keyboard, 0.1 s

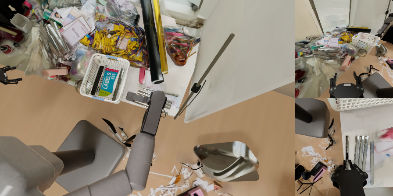R 14 1052 197, -7 100 6, 36 -3 93, 14. L -693 914 351, 69 57 45, 55 -1 -84, 70. Camera 1064, 0 97 23, 100 1 0

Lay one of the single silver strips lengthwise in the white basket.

R> d1 r7 x14
